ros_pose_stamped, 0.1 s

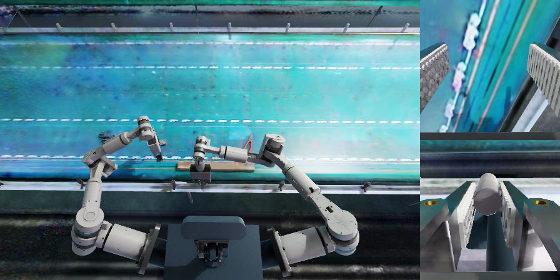R 311 63 49, 1 0 -100, 0 -100 0, 19. L 443 292 104, 1 0 -100, -94 -34 -1, 62. Camera -82 0 1233, 48 2 -88, 2 -100 -1
right_pose: {position: {x: 0.3114, y: 0.0631, z: 0.0494}, orientation: {x: -1.000, y: 0.000, z: -0.003, w: 0.001}}
right_gripper: {position: 0.0192}
left_pose: {position: {x: 0.4434, y: 0.2924, z: 0.1042}, orientation: {x: -0.819, y: 0.574, z: -0.002, w: 0.002}}
left_gripper: {position: 0.0621}

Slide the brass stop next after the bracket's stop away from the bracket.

right_pose: {position: {x: 0.3113, y: 0.0475, z: 0.0486}, orientation: {x: -1.000, y: 0.002, z: 0.001, w: -0.002}}
right_gripper: {position: 0.0142}
left_pose: {position: {x: 0.4436, y: 0.2924, z: 0.1043}, orientation: {x: -0.819, y: 0.574, z: -0.002, w: 0.002}}
left_gripper: {position: 0.0633}
